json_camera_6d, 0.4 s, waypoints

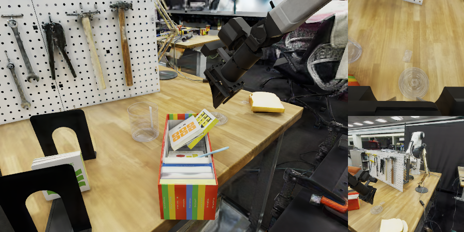R 146 -40 686, -41 49 77, 71 -36 61, 40. Camera 383, -3 -88 -48
{"arm": {"position": [0.146, -0.040, 0.686], "rotation": [-0.571, -0.796, 0.201, 0.711, -0.357, 0.606], "gripper": 0.040}}

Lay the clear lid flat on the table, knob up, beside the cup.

{"arm": {"position": [0.157, -0.048, 0.690], "rotation": [-0.519, -0.837, 0.173, 0.745, -0.343, 0.572], "gripper": 0.040}}
